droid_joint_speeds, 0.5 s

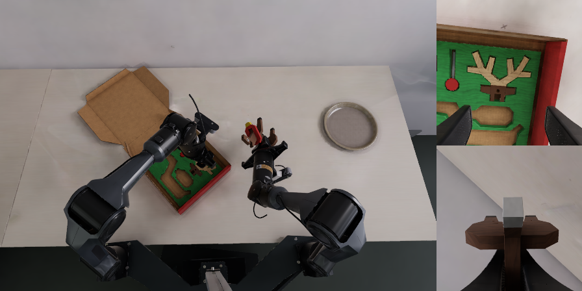R joints 39 104 -34 72 -54 105, 356 -173 107, 89 -17 -43, -18 73 -66, 10. L joints -38 109 -86 -8 66 9, 299 44 139, 3 -13 -99, -69 -72 7, 63. Camera 7 -11 956, 37 -1 -93, -2 -100 0

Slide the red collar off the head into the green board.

[0.00, 0.00, 0.00, 0.00, 0.00, 0.00, 1.00, 0.11, -0.04, -0.20, -0.42, -0.04, -0.33, 0.37]
